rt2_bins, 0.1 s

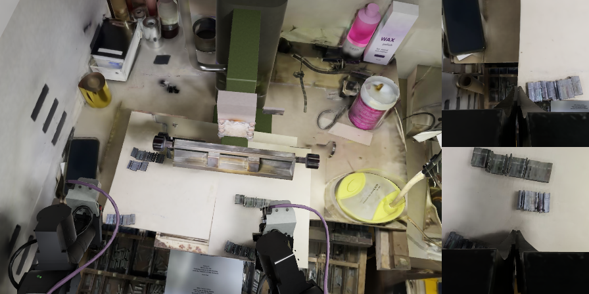R 213 -138 21, 77 16 -62, 18 -98 -3, 0. L 227 239 20, 80 -3 -60, -4 -100 -1, 0. Camera 9 -44 901, 43 2 -90, 9 -100 2

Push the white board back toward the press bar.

0 128 128 128 128 128 128 255 128 124 128 128 128 129 255
